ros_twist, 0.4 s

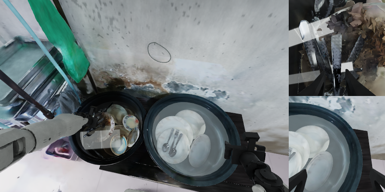R 391 -305 1099, 78 -10 -62, 1 -99 17, 89. L 529 482 778, 34 -3 -94, -10 -99 0, 29. Base. Head 8 55. Camera 151 67 1722, 57 8 -82, 14 -99 0

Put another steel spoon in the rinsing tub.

right_twist: {linear: {x: 0.000, y: 0.000, z: 0.000}, angular: {x: 0.00, y: 0.00, z: 0.00}}
right_gripper: {position: 0.089}
left_twist: {linear: {x: 0.007, y: -0.001, z: -0.013}, angular: {x: -0.01, y: 0.00, z: 0.01}}
left_gripper: {position: 0.030}
cmd_vel: {linear: {x: 0.000, y: 0.000}, angular: {z: 0.000}}
head: {pan: 0.00, tilt: 0.00}
